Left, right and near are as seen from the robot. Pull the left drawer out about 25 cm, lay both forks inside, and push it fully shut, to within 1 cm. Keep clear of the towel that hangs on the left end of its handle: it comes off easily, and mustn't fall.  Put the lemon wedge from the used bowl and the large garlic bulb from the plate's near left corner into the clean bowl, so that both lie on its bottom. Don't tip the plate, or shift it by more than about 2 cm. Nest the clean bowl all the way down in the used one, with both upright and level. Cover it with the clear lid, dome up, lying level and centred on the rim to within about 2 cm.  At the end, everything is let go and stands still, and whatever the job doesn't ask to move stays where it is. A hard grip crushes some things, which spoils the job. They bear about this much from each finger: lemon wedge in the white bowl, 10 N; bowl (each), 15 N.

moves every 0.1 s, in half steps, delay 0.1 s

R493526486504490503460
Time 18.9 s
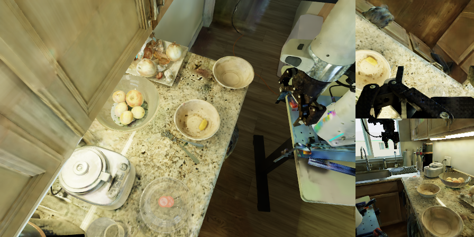C563 R571643328500600491524491403088e689566359

R485552472507480505460
R480572461511474508460
R476586458512468510460
R472588460515466510466
R472586463515466510475
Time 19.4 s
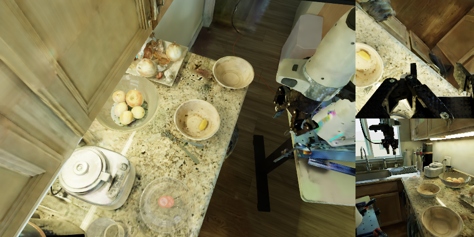C563 R569653322497600494535496407052e685565358

R472584463515466510485
R471584461513466511494
R471582461513466511500
R471582461513466511500
R470584459515466510500
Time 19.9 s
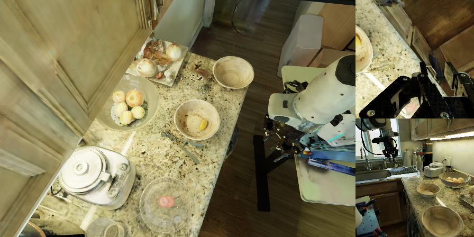C563 R565668314492600501553505415031e675562356

R469584458514466513500
R475562470509476509500
R477562469510478511500
R473564469511478512500
R469574462513476516500
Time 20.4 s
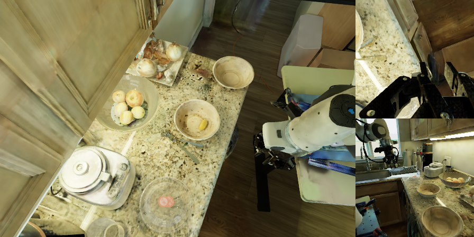C563 R561682307485599506567514427031e663560351

R476560472511484512500
R476566467509484513500
R471568466510484515500
R467574459510482519500
R472558463506488512500
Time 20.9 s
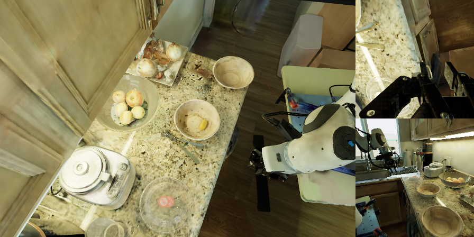C563 R558694301475596512575527439031e651561347

R469562458505490513500
R462566454507488517500
R459574447507486521500
R470562455503492514500
R469566453506492515500
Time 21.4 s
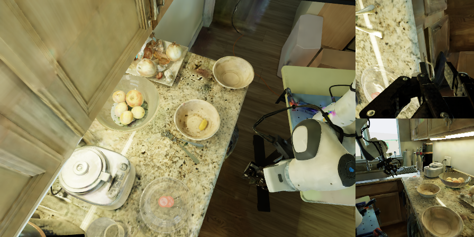C563 R555706295463592515577540450031e634564344

R463566451508492520500
R460574444511490526500
R459582443511490530500
R459588443511492530500
R458586445510492531500
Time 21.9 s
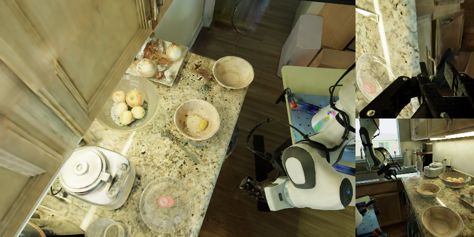C563 R552719288450584518574553460031e618572339

R458586445510494531500
R457586444510492533500
R459582447510492531500
R459584447510492533500
R459586447509492534500
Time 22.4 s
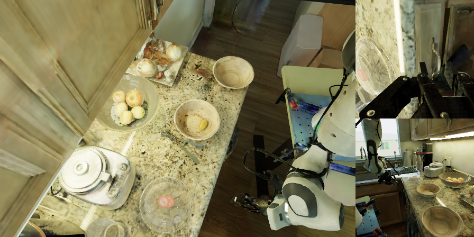C563 R547734279434572521565569469031e605587327

R460584449509492534500
R457588453509494529500
R452590460508494528500
R450588465506494524500
R455570474503496519500
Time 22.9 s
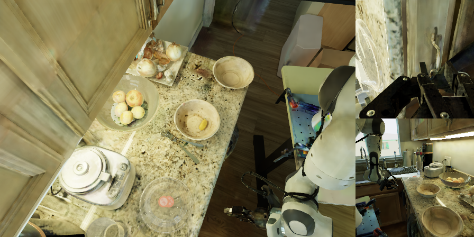C563 R542749272421557522553582478031e599604314

R457562482501498515500
R460550487499500512500
R461540491498500510500
R465534494497498508500
R469528493499498507500
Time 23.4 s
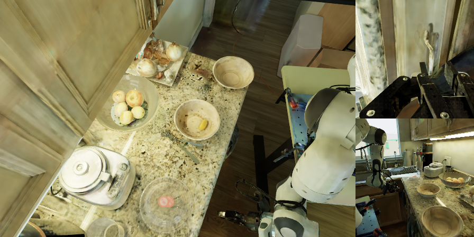C563 R537760270418552522549585481031e596617308

R474522493498498505500
R478520493498498505500
R480518492498498505500
R480516492498498505500
R479516495498498505500
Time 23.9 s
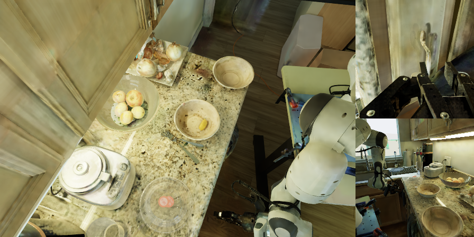C563 R535764270417551522548586481031e595622308

R481512494
R486508494
R487504493
R490500494
R490498494
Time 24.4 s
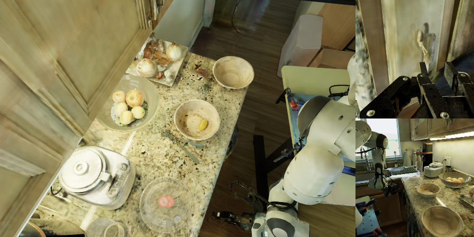C563 R533766270417551522548586481031e595624307

R491498496
R495500498
hold
hold
hold
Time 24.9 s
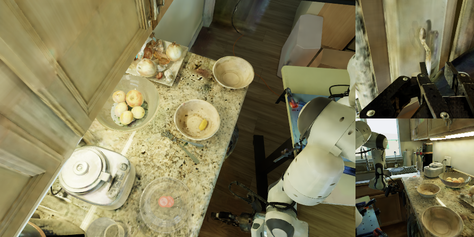C563 R532766270416550521546587481031e595625306

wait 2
R480508501
R464516501
R455522501
R464522501
R470524500
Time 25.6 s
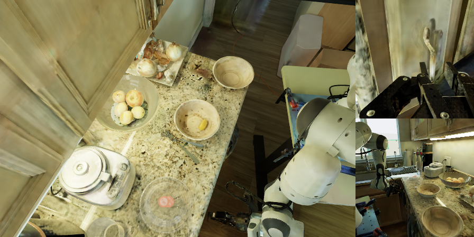C563 R528767270415548521545587480031e595627307

R475522500
R475522500
R476520501
R481516503502500495500
R481516503503500494500
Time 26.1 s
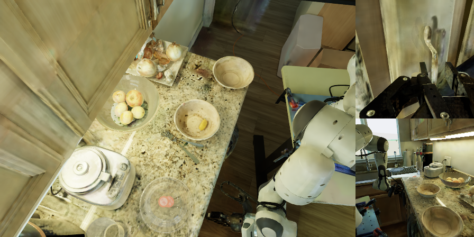C563 R523770270415548521544588479031e594630307

R484516504503498494500
R481516503503498494500
R484516504503498494500
R488514504503498494500
R495510503503498494500
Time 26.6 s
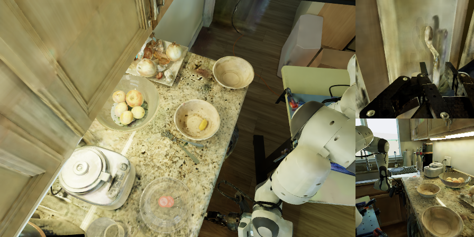C563 R520771270414547521543588479031e593632307

R496508502503498494500
R498506501503498494500
R498506501503498494469
R499506503503500494468
R499504503503500496472
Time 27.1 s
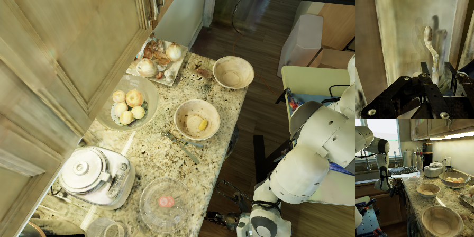C563 R520772270415548521545587480023e593633307

R501502502501500497481
R502500499500502500488
R502500499500502500488
R502500499500502500488
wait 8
R515500494
R528500490
R556500477
R583500465
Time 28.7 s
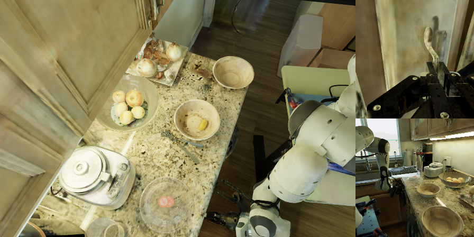C563 R520772271415549521546587481012e593633308

R580500467
R597500461
R607500455
R600500459
R607500455
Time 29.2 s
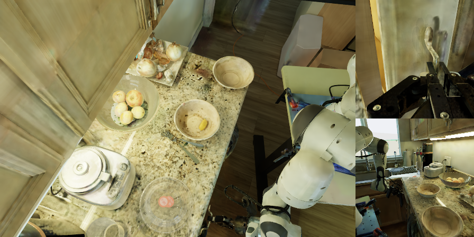C563 R530772266415549522546587483012e595633305

R613500452495502498490
R601500456495502498490
R607500455495502498490
R611500453493502499490
R599500457493502499490
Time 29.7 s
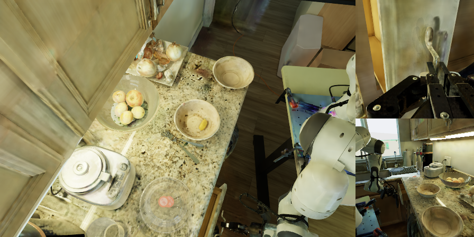C563 R544772261415549522546587484012e599632300

R605500454493502499490
R608500452493502499490
R598500458494502501490
R601500456494502501490
R598500458494502501490
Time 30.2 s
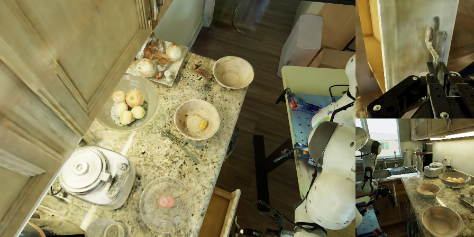C563 R558772255416549522547587484011e604632295

R593500458494502501490
R573500466494502501490
R564500471494502501490
R556500473495504503490
R551500476495504503490
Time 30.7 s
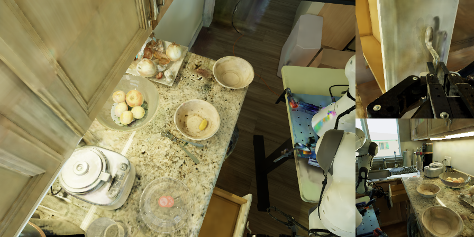C563 R569772250416550521548586484011e609633292

R549500477495504503490
R547500478495504503490
R545500479495504503490
R543500480495504503490
R542500480495504503490
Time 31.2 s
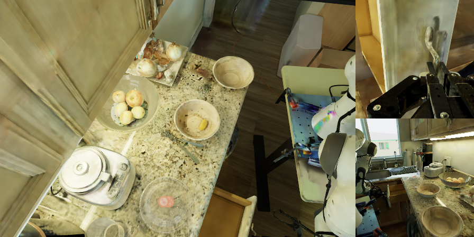C563 R574772248416550521548586484011e611633290

R542500480495504503490
R535500481495504503490
R530500484495504503490
R527500486495504503490
R525500487495504503490
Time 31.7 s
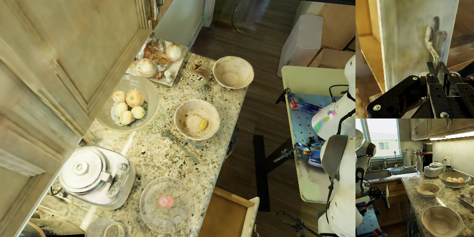C563 R576772247416550521548586484011e612634289

R523500488495504503490
R523500488495504503490
R523500488495504503490
R523500488495504503490
R523500488495504503521
R523500488495504503521
R523500488495504503521
R517498498496504505512
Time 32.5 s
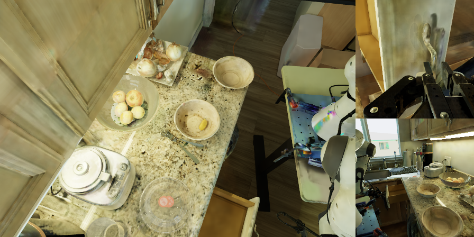C563 R578772245416551520548586483025e613634289

R527484504499504503500
R539470505
R547438500496512502500
R551408498489520501500
R532382501482530500500
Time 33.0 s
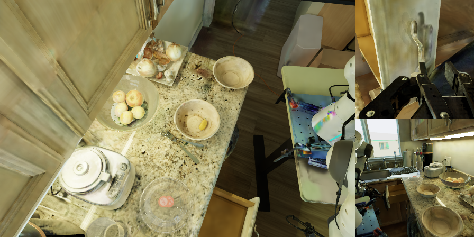C563 R586771243417551522547586478032e616633287

R514366509477536499500
R496360518474538498500
R487362527471540497500
R485364532471542497500
R487368536470542495500
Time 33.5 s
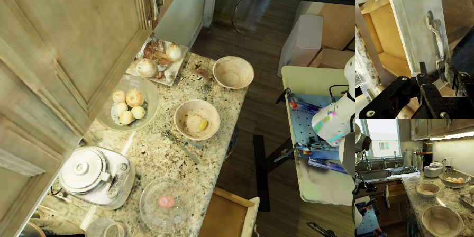C563 R590751239425557533540579453032e616619290

R486376541472542494500
R483384545470540495500
R470400559470540495500
R460416571470540495500
R446436587471540497500
